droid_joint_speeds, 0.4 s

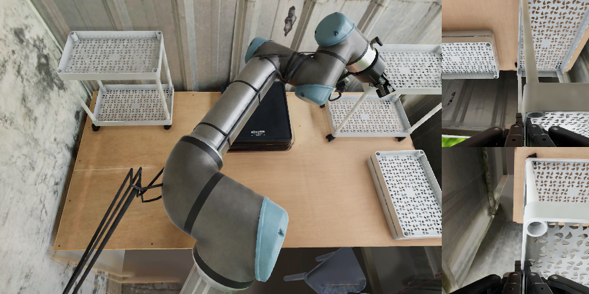R joints -113 -114 -83 -40 99 -20, 679 -689 298, 57 -7 -82, 3 100 -7, 5. L joints -123 -142 -41 -54 48 -314, 601 -456 300, -3 -78 -63, 100 -2 -1, 4. Camera 117 55 891, 47 -4 -88, -4 -100 2

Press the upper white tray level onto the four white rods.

[0.00, -0.01, 0.02, -0.03, 0.01, 0.00, 0.78, 0.00, 0.00, 0.00, 0.02, -0.01, 0.00, 0.77]
